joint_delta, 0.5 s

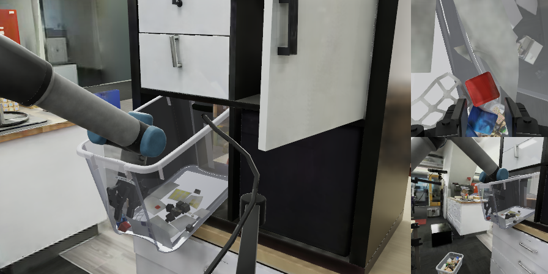R joints -183 -52 85 -108 -89 96, 629 106 8, -26 4 -97, -95 17 26, 31. Camera -113 -741 570, 77 57 -28, 59 -80 0

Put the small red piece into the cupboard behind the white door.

R498502509487497514501
